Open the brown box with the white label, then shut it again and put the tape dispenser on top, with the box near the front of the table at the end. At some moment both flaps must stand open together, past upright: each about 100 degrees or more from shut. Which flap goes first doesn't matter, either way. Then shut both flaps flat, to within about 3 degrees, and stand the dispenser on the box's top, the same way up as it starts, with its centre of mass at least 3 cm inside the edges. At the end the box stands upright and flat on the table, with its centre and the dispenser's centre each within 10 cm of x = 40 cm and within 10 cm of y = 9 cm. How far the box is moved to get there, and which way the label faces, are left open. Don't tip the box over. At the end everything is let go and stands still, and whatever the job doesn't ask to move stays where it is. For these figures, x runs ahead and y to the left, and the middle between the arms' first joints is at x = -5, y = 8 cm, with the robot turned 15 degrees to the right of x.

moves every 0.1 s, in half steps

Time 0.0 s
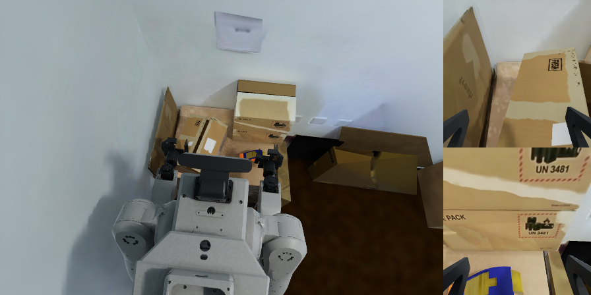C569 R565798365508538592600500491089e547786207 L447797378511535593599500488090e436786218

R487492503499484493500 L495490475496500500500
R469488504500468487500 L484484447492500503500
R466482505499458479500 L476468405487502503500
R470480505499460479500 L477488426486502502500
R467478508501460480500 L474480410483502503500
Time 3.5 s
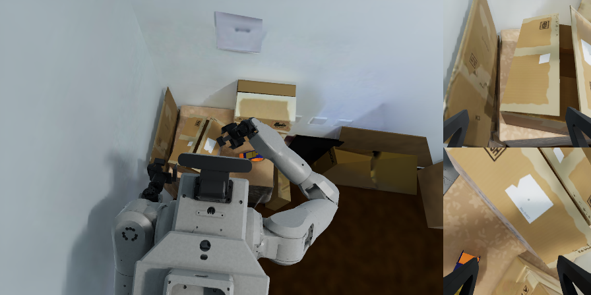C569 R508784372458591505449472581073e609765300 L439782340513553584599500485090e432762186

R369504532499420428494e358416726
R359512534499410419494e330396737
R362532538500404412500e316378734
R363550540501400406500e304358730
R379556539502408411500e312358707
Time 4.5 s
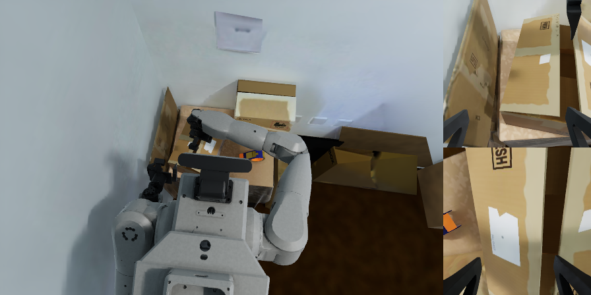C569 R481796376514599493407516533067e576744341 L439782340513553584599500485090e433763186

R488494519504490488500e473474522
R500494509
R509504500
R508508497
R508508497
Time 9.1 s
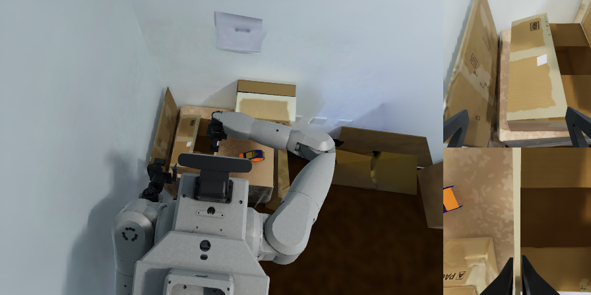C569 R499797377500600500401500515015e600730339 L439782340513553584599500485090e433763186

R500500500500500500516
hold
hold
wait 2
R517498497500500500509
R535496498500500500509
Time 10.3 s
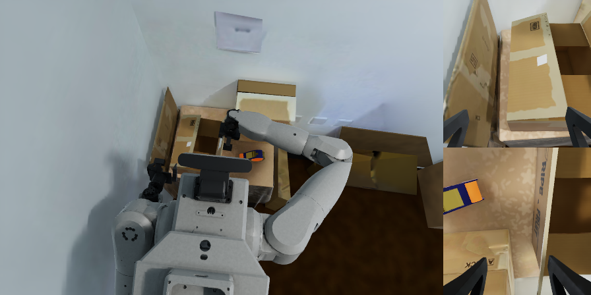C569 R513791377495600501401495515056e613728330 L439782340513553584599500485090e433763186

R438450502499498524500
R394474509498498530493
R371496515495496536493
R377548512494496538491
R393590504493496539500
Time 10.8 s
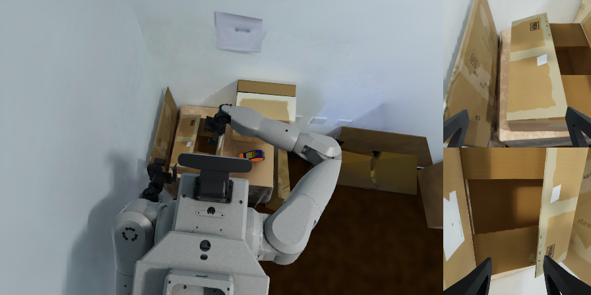C569 R486787382463593501408463512046e604734334 L439782340513553584599500485090e433763186

R405608501493496537495
R411606504493496532500e440594476
R418588503495496520500e431576490
R418576499493496510500
R425542498493496501500
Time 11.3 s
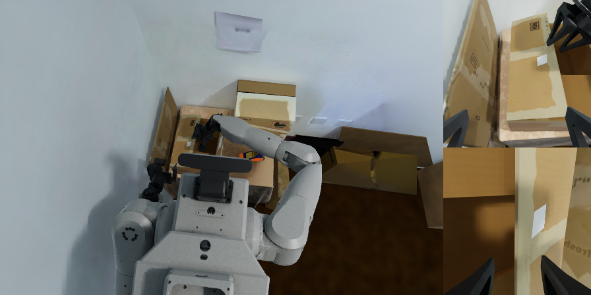C569 R467810383447585495416448512043e590750332 L439782340513553584599500485090e433763186

R428502504
R434450511498500495494
R436420510498500490494
R418414516499500484491
R410428517498498481494
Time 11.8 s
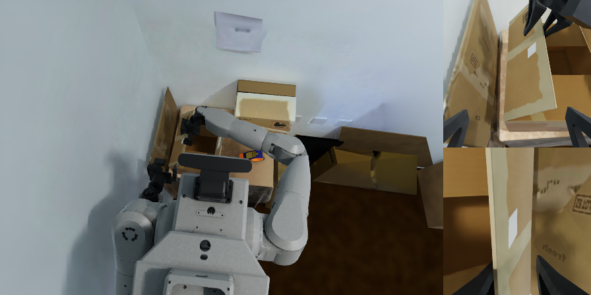C569 R452798385456589492411457514033e574747340 L439782340513553584599500485090e433763186

R430458509498498486500
R435480505500498487500e416488520
R457498505498502486500e434496511
R435504509496502478500
R428506506497500480500
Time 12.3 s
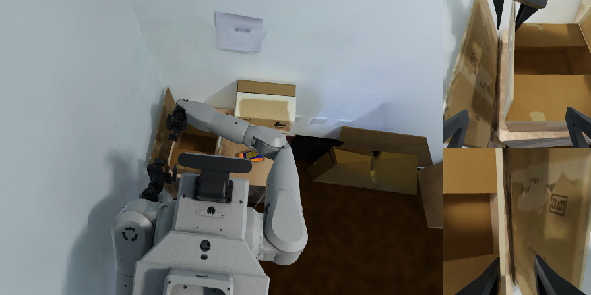C569 R439796387470595490405472514031e554743346 L439782340513553584599500485090e433763186

R423506506497498483500e390480509
R442496500499498493500
R475496496
hold
R511504505
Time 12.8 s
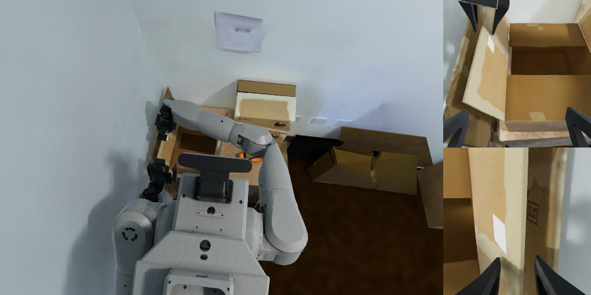C569 R429795387475596489404476513031e541740347 L439782340513553584599500485090e433763186

R509504505
R505502503
R504502502
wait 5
R521504497500502496500
R543510495500504491500
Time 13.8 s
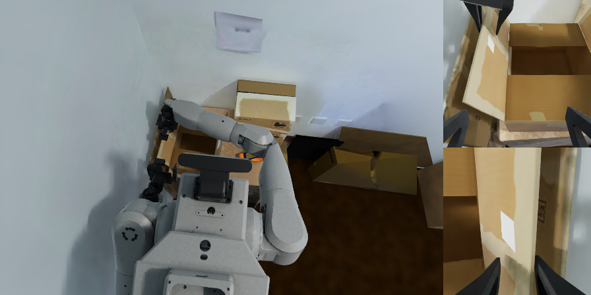C569 R432796387477597490403478514031e544740347 L439782340513553584599500485090e433763186

R583502491500504491506
R609492488501502494506
R625510487505502496515
R628532491505504498512
R614560488505502498517
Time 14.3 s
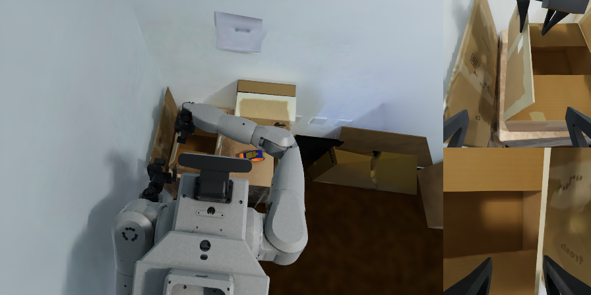C569 R457798385480598493403481515049e566741345 L439782340513553584599500485090e433763186

R602580485504502497512
R577584481504502497510
R556574482503502499505
R546490485504500500506
R546412485504500500500
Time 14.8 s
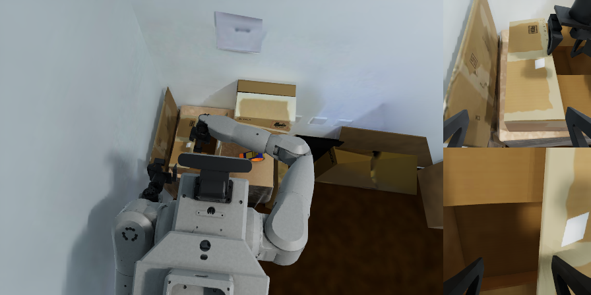C569 R473813381482598495403483515063e581746338 L439782340513553584599500485090e433763186

R562376493508500502500e578466488
R580378505511502505500e591462479
R599412490507502504500
R609430479504502502500
R603462483504502506500
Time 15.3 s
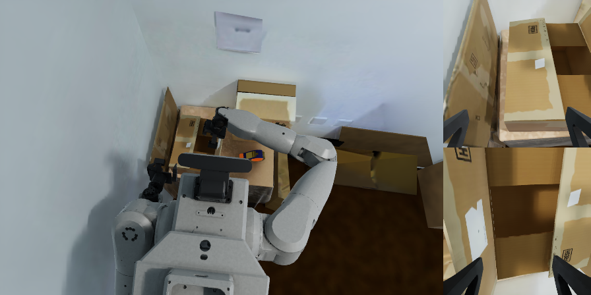C569 R494785378478597501404478515064e604737332 L439782340513553584599500485090e433763186

R564486492504502506500
R570510491504502506500
R535548489
R513580488
R462564499
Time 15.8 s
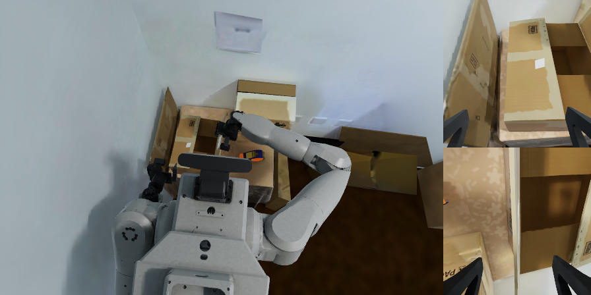C569 R505793378475597504404475516064e613737325 L439782340513553584599500485090e433763186

R412524500e429542529
R384496508500498500500e406536549
R409490507
R417502505500498496500
R447504507
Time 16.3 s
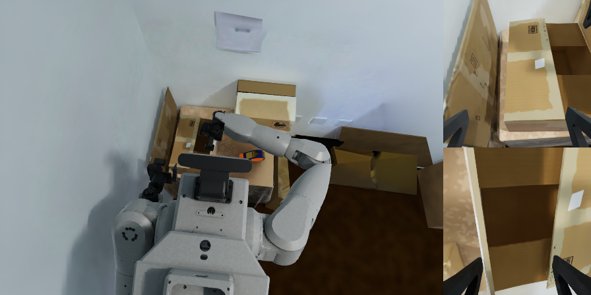C569 R487795379477597503404477515064e599743332 L439782340513553584599500485090e433763186

R427526510499500488500
R408548509498498481500
R408578509497498474500e367522540
R413592503496498473500e367524531
R440586499496498478500e399522518
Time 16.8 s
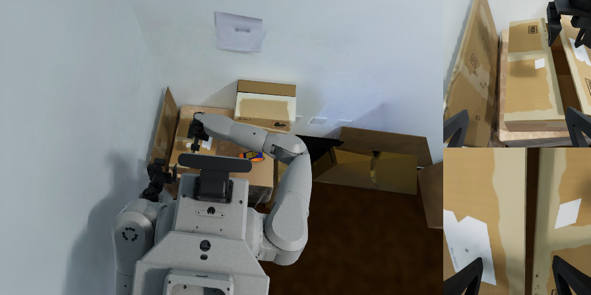C569 R472809383495600501401494516064e576746340 L439782340513553584599500485090e433763186

R462572499498500486500e430520505
R481546497
R495528497
R498516499
R498514499
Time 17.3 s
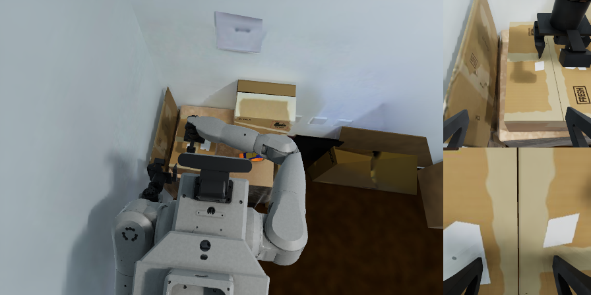C569 R469816382499600500401499515065e570748340 L439782340513553584599500485090e433763186

R498514499
R498514499
R498514499
R498514499
R498514499
R498514499
R498514499
R498514499
R498514499
R498514499
R498514499
R522498496500510500500
R547482492500520500500
R594458487498538499509
R619436486500548500509
R635438486500556500510e631468468
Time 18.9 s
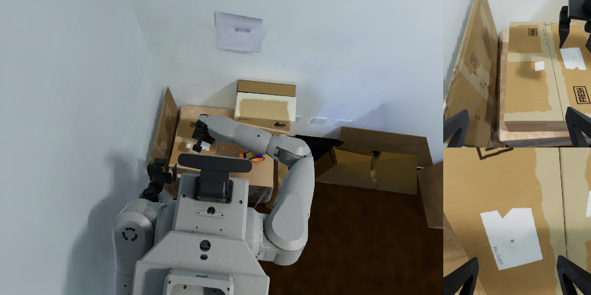C569 R482809381499600500407499536072e581747337 L439782340513553584599500485090e433763186

R642450480500560500506e633462460
R656474480501568498506e635470443
R666490479501574498500e637478424
R678506476500580500505e637484406
R687518472500586500500e637486390
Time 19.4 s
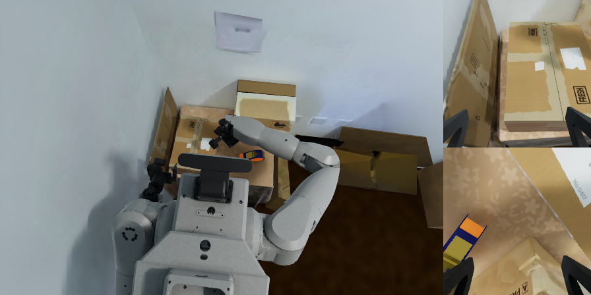C569 R514803378499600502437498577082e609742325 L439782340513553584599500485090e433763186

R693530465498586499505e630490380
R696538463498586499500e622492371
R689552464498576499500e605498369
R681564466499568497500e589502373
R650566466497552496500e565506394
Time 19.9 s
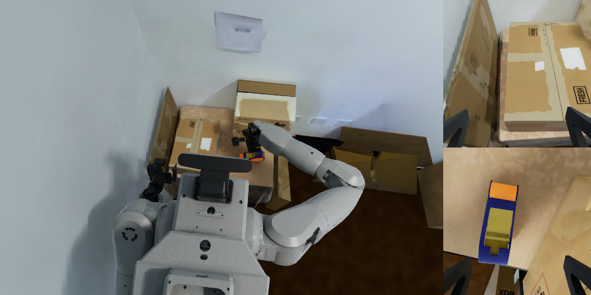C569 R547810375499600503481497598085e628741305 L439782340513553584599500485090e433763186

R611560467495536497500e543506419
R549536473494516499500
R504514488
R488496501
R489496504
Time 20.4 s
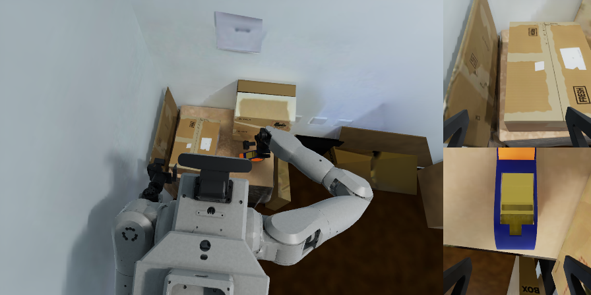C569 R558818370500600500493500600085e633742295 L439782340513553584599500485090e433763186

R491498500
R491498500
R493498501
R496500500
hold
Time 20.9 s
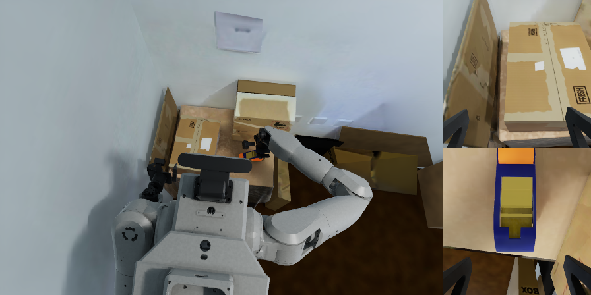C569 R557817371500600500493500600085e633742296 L439782340513553584599500485090e433763186

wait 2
R496522498
R495544497500502500500
R490572493500504500494
R489592486498504499494
R492578485496504498491
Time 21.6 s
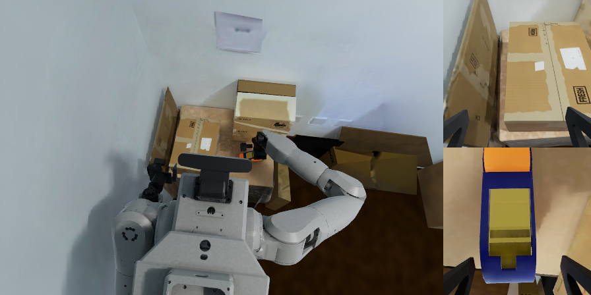C569 R556827372499600502495497600079e630747295 L439782340513553584599500485090e433763186

R495554488496502500495
R501526498498500499493e488524489
R504510505e492516489
R503506499500500500488
R499510488497498501488
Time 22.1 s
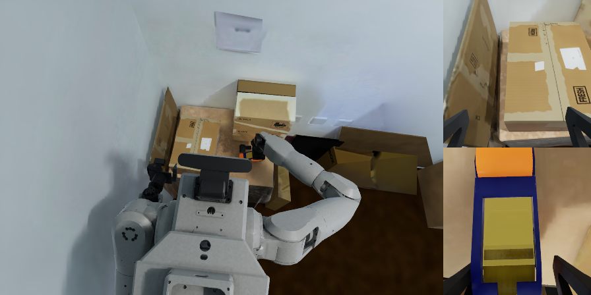C569 R555834371500600502496498600062e627752294 L439782340513553584599500485090e433763186

R500508491497498501488
R502504496500500500488
R503502499500500500488
R503502499500500500488
R502502501500500500488
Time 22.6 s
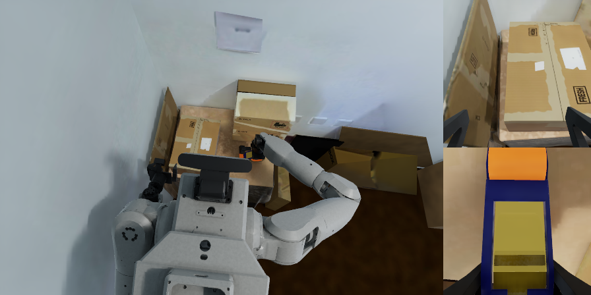C569 R554834370499600501496499600049e627752294 L439782340513553584599500485090e433763186

R502500501500500500494
R502500501500500500494
R502470501500500500494
R500442500500500500504
R504392497
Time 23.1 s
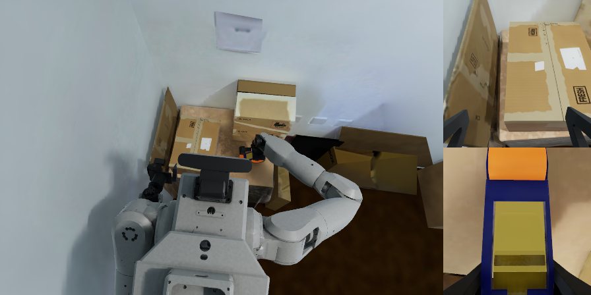C569 R555830367500600498495502600049e628750294 L439782340513553584599500485090e433763186

R503348513
R503358520506500501500
R503390520507500499500e517468506
R502446505e506490501
R497486492
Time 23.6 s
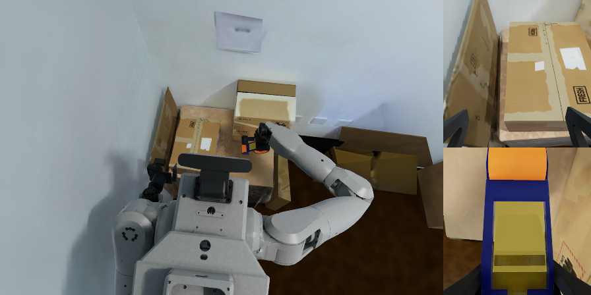C569 R555805371500600502495498600049e633741296 L439782340513553584599500485090e433763186

R496502489
R498498495
R498492499
R499490502
R499492502
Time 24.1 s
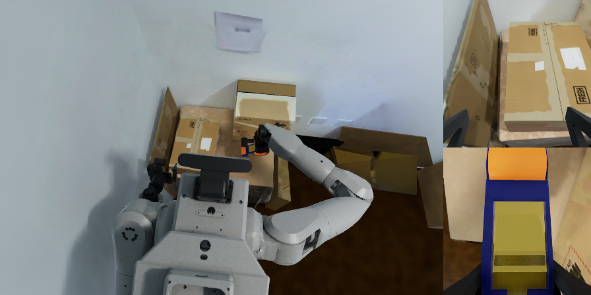C569 R555806369500600501495499600049e633742295 L439782340513553584599500485090e433763186

R499496502
hold
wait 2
R483478503
R468456506500496500500
R431434517503488499500
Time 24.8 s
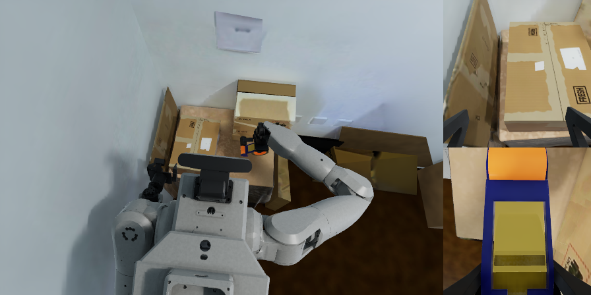C569 R552801369501600499495501600049e631740299 L439782340513553584599500485090e433763186

R400426525504484500500
R368450530504480500500
R356478532504476497500
R350496529502474496500e400498613
R346500529502474496500e391490613
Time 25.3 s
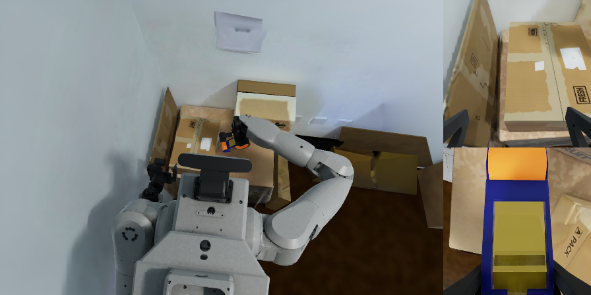C569 R525794374503600500479501598049e616741319 L439782340513553584599500485090e433763186

R340492537504474497500e380486612
R332486545505472498500e366484609
R325492539504470497500e354482605
R319496534503468495500e342480599
R322504533503470495500e339482587
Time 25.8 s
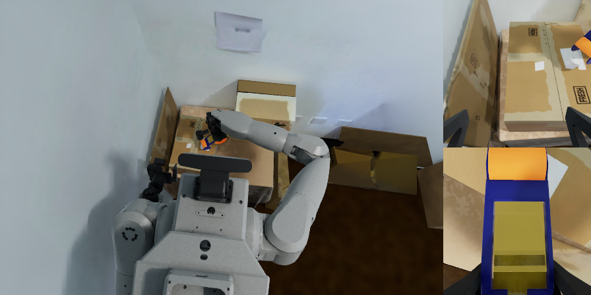C569 R497794380505600502463500593049e594738337 L439782340513553584599500485090e433763186

R324512532504474497500e337486574
R352528526504480497500e361496553
R381544518501486498500e386506534
R424540508500492500500e427508517
R467528499
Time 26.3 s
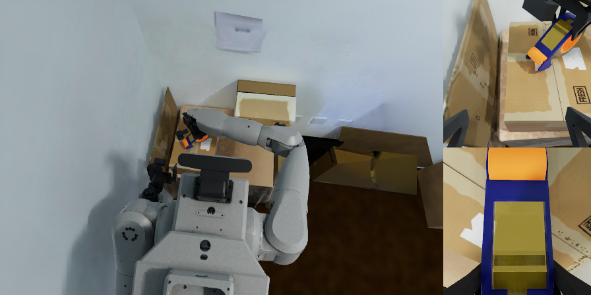C569 R473800385506600504454499589049e572738346 L439782340513553584599500485090e433763186

R499512497
R505508503
R504508502
R504508502
R504506502
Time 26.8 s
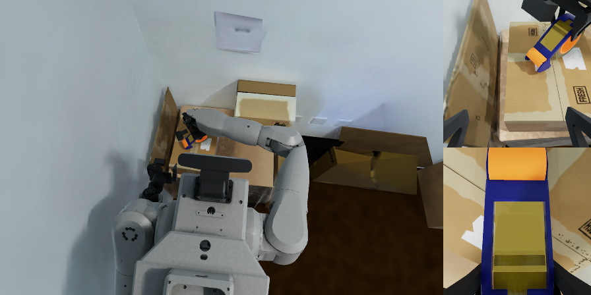C569 R473800385505600503454499589049e571738346 L439782340513553584599500485090e433763186

R504504502
R504504502
R504504502
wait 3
R501502503501500498520
R501502503501500498520
R499500497500500500513
R493494492
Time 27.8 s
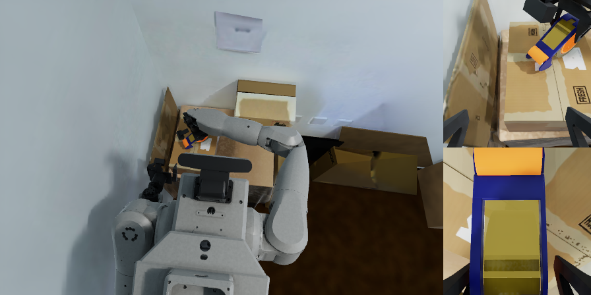C569 R474801386507600505454499589067e571738346 L439782340513553584599500485090e433763186

R495496493
R496498494
R496476495499500502509
R493456496500500500509
R495424497500500500513
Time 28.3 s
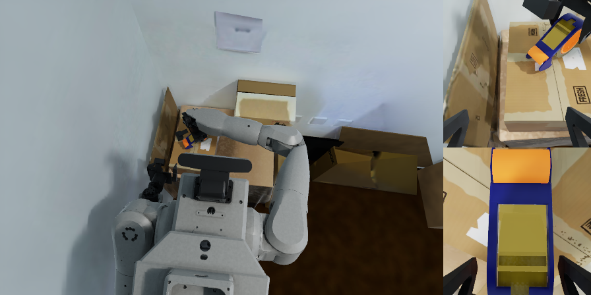C569 R473797384507600503454501589076e572735347 L439782340513553584599500485090e433763186

R495396506502500501509
R495398506502500501505e507420530
R498414508e508418529
R503450508
R503480508
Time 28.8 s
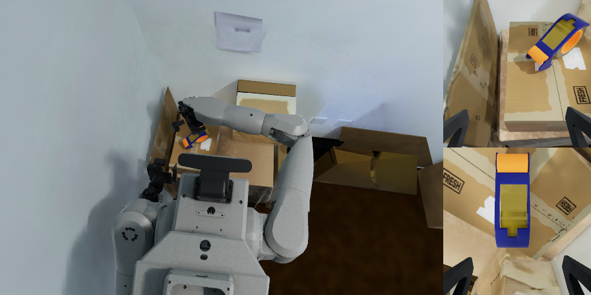C569 R472777385506600504454499589082e572721353 L439782340513553584599500485090e433763186

R504502500
R505508496
R503504499
hold
hold
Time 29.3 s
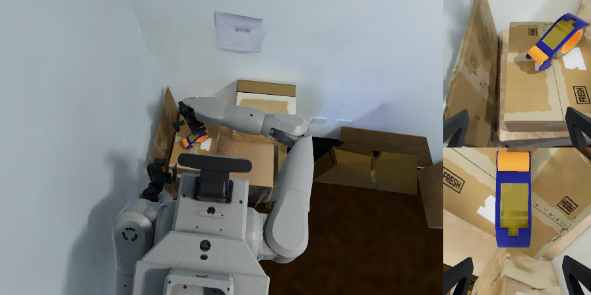C569 R472777385506600504454499589082e573721353 L439782340513553584599500485090e433763186

hold
hold
hold
hold
hold
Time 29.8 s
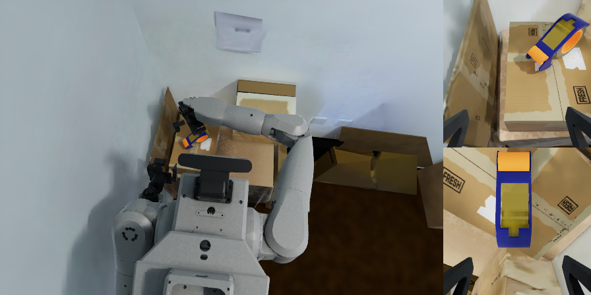C569 R472777385506600504454499589082e573721353 L439782340513553584599500485090e433763186

hold
hold
hold
hold
hold
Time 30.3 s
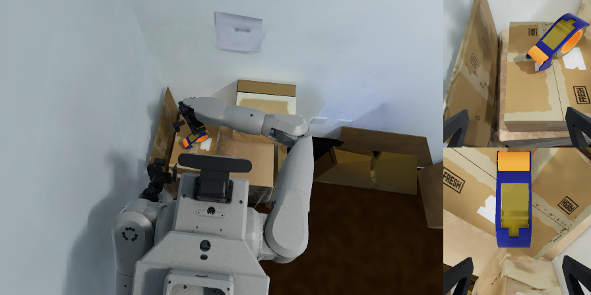C569 R472777385506600504454499589082e573721353 L439782340513553584599500485090e433763186

done
